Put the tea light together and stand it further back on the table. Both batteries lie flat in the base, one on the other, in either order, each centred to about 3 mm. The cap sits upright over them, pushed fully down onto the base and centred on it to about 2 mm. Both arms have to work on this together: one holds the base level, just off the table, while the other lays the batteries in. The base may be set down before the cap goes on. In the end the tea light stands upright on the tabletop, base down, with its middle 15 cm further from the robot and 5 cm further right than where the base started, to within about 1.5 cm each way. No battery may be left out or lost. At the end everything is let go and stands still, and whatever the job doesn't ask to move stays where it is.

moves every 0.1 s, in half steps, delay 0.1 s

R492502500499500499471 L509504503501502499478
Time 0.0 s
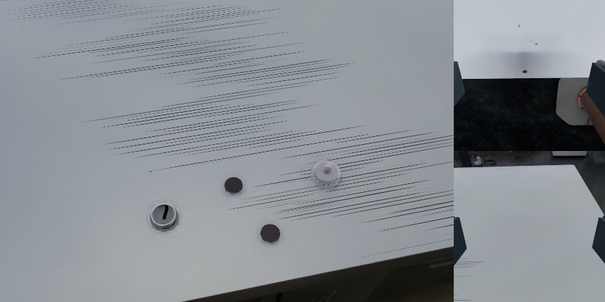C555 R603556315479537591598502522078e649529170 L399552292498600502598501520078e405534231

R484508499496500499472 L521508504506506497478
R462514500491500497489 L543518507512512493491
R446520502489500498500 L563526509517518488500
R421526503479500496500 L582534512524528484500
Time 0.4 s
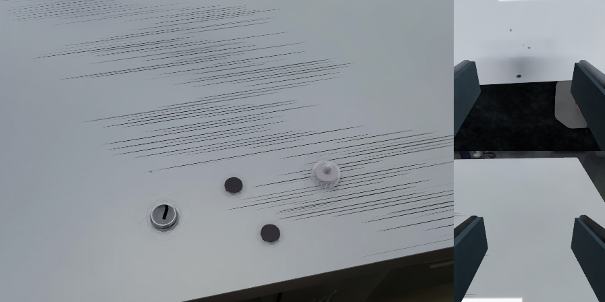C555 R599558315480542589598502522051e642533172 L403554293502600508599497516057e407537227

R405532502470500494500 L591538514530534479500
R387530504463500493500e335550565 L591538511535536478500
R377534503459500491500 L585534509535536478500
R370532504453500492500 L580532509532536478500
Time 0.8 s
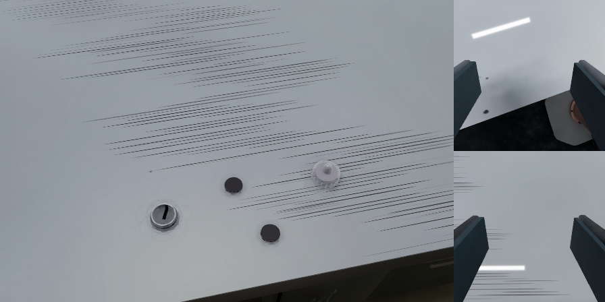C555 R580566315483562576598500521050e616542183 L420562296520594527598483488057e412544215

R370534504449500490500e363522640 L575532507530534476500
R369530506449500490500e393514658 L572530508532534475500
R373530507450496486500 L571530506533534476500
R369532506450496489500 L571530506533534476500
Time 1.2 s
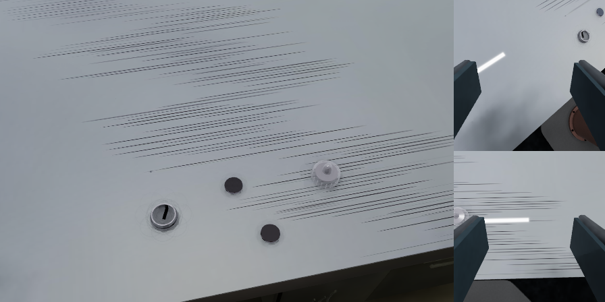C555 R555575314490587548598500520050e589545210 L436568299543581540587475457057e415549200

R371532506453496489500e463482682 L572530505530534476500
R377534505456496489500e472468674 L571528506530534476500
R381534507460494487500 L571528506532534475500
R388532505466496490500 L572530508529534475500
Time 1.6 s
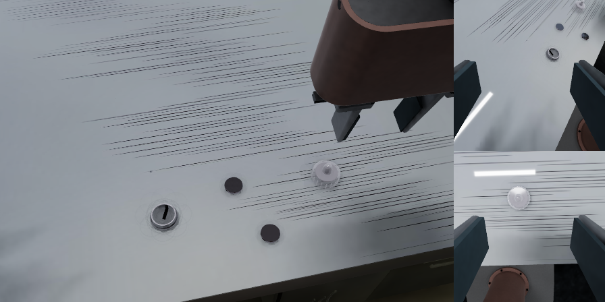C555 R529583314496599516598501519050e579541243 L450574301566562542567477430057e415550192

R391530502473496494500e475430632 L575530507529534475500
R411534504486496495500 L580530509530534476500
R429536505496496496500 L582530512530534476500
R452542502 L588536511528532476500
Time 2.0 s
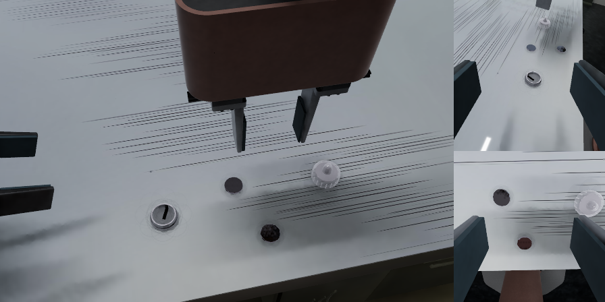C555 R509589315500600500598500519050e574529266 L465581302585541535543487410057e416550196

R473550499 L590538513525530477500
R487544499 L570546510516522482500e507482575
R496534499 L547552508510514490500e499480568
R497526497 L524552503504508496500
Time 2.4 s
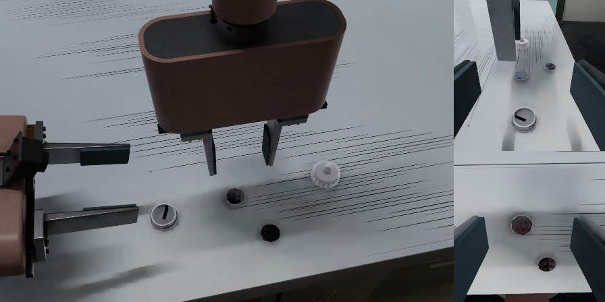C555 R504598315501600500598500520050e573525272 L480590304595524523523499403057e419547209

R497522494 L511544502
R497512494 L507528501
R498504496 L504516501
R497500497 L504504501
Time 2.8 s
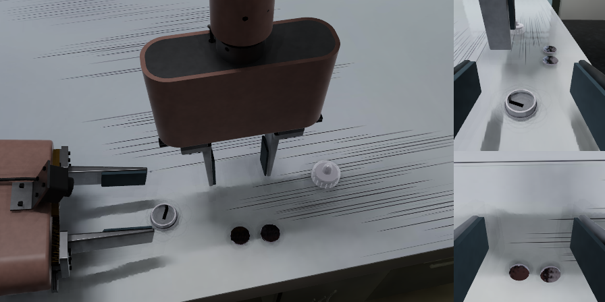C555 R503602315501600500598499520050e573525272 L482598304595522520521499402057e419545216

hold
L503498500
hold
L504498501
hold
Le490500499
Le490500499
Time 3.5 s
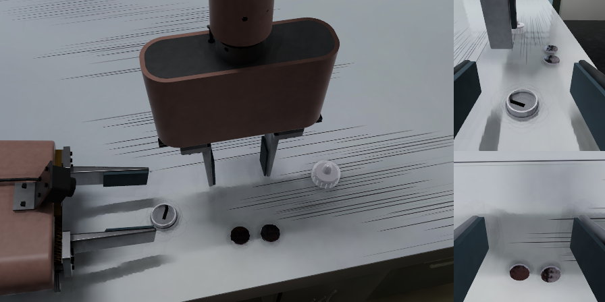C555 R503602315501600499598499520050e573525273 L482599304595522521521499402057e419545216

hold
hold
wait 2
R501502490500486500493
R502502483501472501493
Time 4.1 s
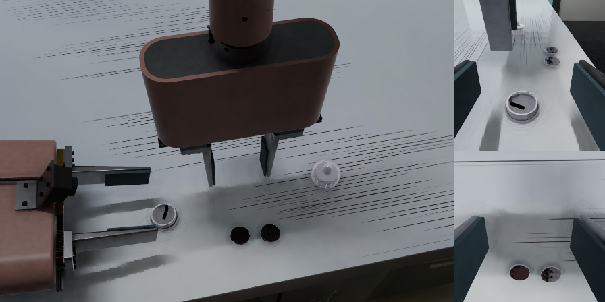C555 R503602315501600500597499523048e573525272 L483599304595522521521499402057e418545216

R502504474501454501500
R505506469501438499500
R503506470501434499500e520506511
R503506473500434500500e523504516
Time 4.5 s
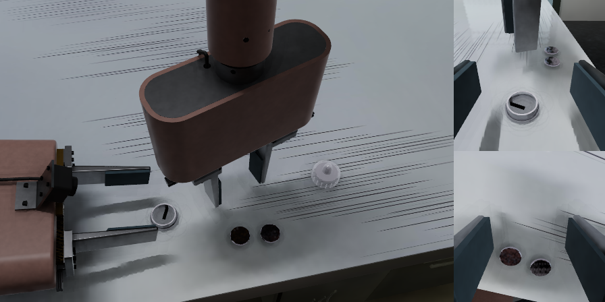C555 R503602309500600500582500557044e576527272 L483598304595522521521500402057e418545216

R508506474501434499500
R505504474501434499500
R505506472501442499500
R503506470500452500500
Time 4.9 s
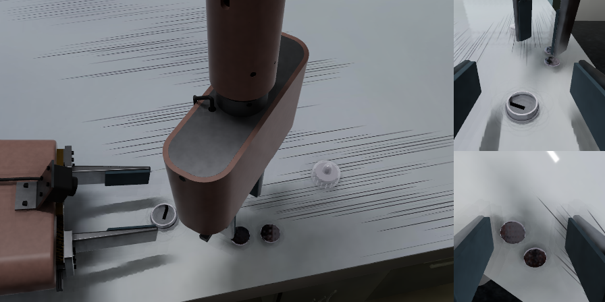C555 R503603304500600501546499589044e580528273 L483598304595522521521499402057e418545216

R501510482500474500500
R498516490500494500500
R500512497
R501504499
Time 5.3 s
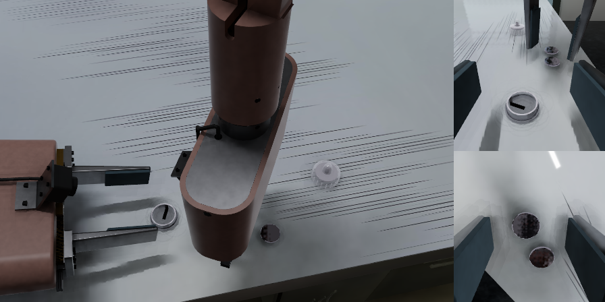C555 R504605301500600501531499595044e581529273 L483598304595522521521500402057e418545216

hold
hold
R503504497500500500489 L504504501500500500483
R504506496500500500489 L506506503500500500483
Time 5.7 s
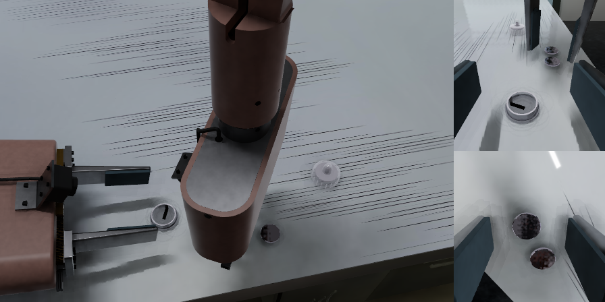C555 R504605300500600501530499595041e581530273 L483599304595522521521500402051e418544217

R503508497500500500495 L509508505499500499494
R500508500 L509508505
R500508500 L506510503
R501508499 L501512501
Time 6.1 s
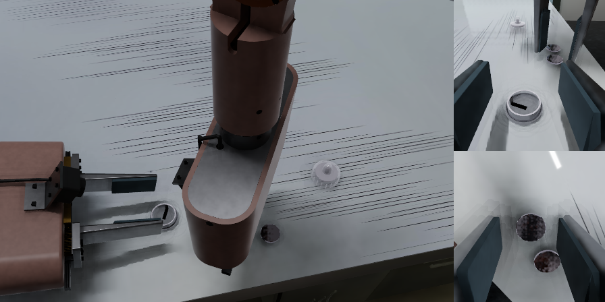C555 R504607300499600501531500595033e582530272 L484600305595522520521499402041e418544219

R500506500 L500514500e488494510
L500514503e486492512
L500516500
L500514500
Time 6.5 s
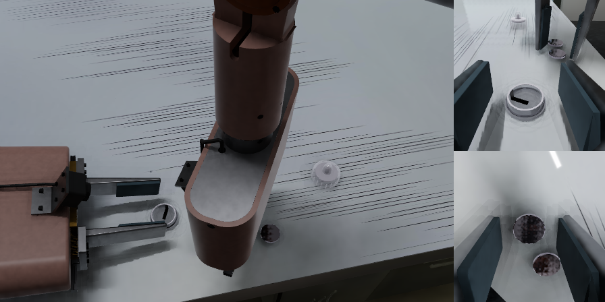C555 R504608300500600500531500595033e582530272 L484603305596521521521499402041e417542221

L500514500
L500514500
L500510500
L500508500
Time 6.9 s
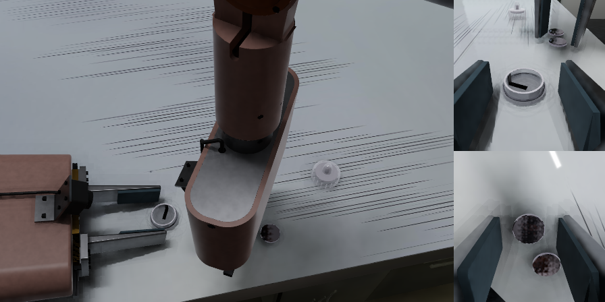C555 R504608300500600501531500595033e582530272 L484606305595522520521499402041e417541224

L500504500
hold
hold
hold
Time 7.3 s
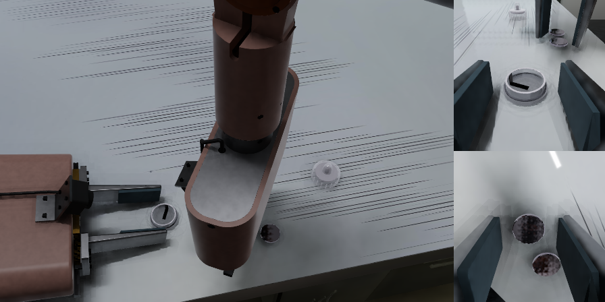C555 R504608300500600501531500595033e582530272 L484606306596521520521500402041e418540225

L503502500
hold
L503500500
L504500501
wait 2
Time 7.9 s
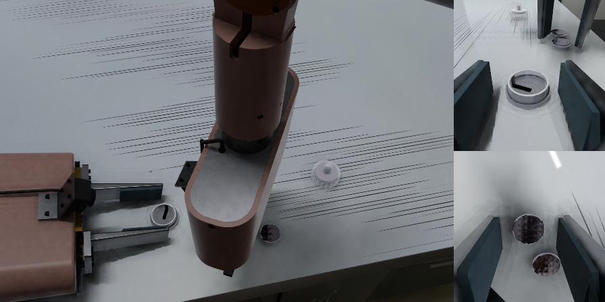C555 R504608300500600501531499595033e582530272 L485606306595521521521500402041e418540225

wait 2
R501504499
R501508499 L500502500
R500512500
R500512500
R500508497500500500495 L500502500500500500495
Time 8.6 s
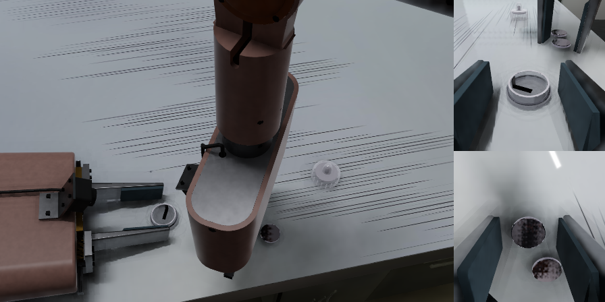C555 R504609300500600501531499595033e582530272 L485606306596521521521500402041e418540226

R499502499500500500495 L500502500500500500495
R500502500500500500495 L499500499500500500495
R500502500500500500495 L499500499500500500495
R500502500500500500495 L500500500501500501495
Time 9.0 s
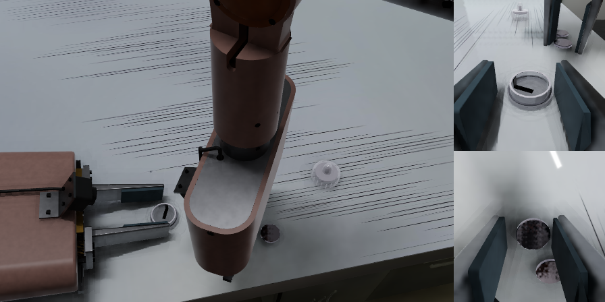C555 R504609299500600500530500596026e581530272 L485606306595521521521500402035e418540226

R499502501500502500495 L501500499500500500495
R499502501500502500495 L501500499500500500495
R500502503500500500495 L500500500500500500495
R500502503501500501495 L500500500500500500495
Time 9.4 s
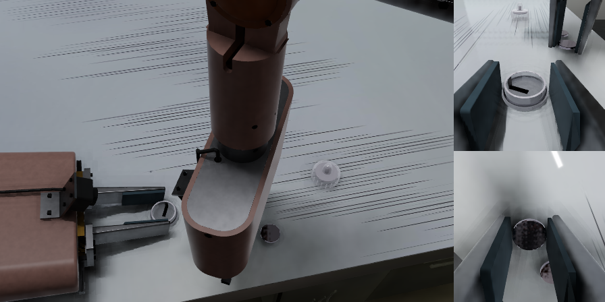C555 R504609299500600500529500596020e581530271 L485606306595521521522500402029e418540226

R500502503503502500495 L500500500500500500495
R501502501501502499495 L500500500500500500495
R501502501500500500495 L500500500500500500495
R501492501500500500508 L500498500500500500508
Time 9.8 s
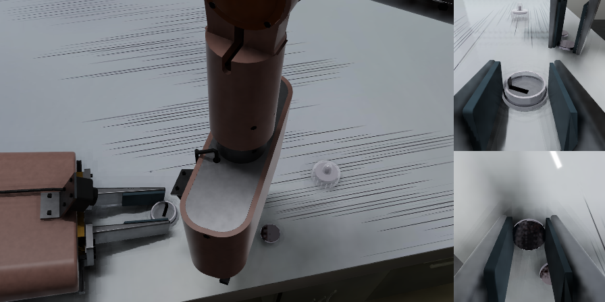C555 R503609299500600500530500595019e581530271 L485606306595521521522500402028e418540225

R501482501 L500496500
R500462503499528501500 L500490500
R500448500497556503500 L500484500
R499448501499566504500 L501484501e483504486
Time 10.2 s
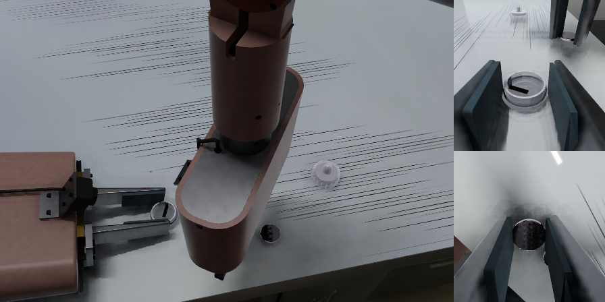C555 R504605299500600500544500590019e582531271 L485605306595521521521499402028e418541224

R499454501499570504500 L504488501e483502489
R494456500496572504500 L506494500
R490458505496572504500 L508496500
R474468516496570504500 L507498501
